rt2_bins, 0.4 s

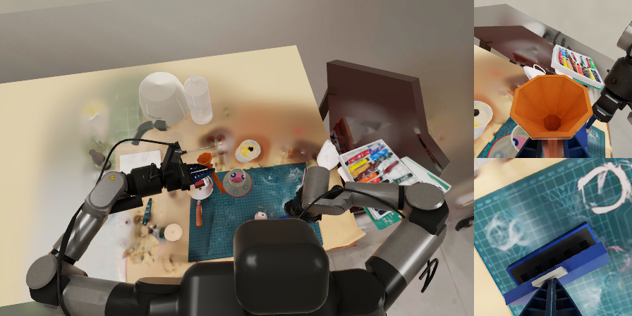R 274 -180 68, -6 1 -100, 27 96 0, 1. L 385 116 286, 29 -94 -20, -84 -35 41, 16. Camera 19 37 1217, 39 -1 -92, -3 -100 -1

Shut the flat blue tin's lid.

0 119 125 111 128 128 128 250 128 128 128 128 128 128 255
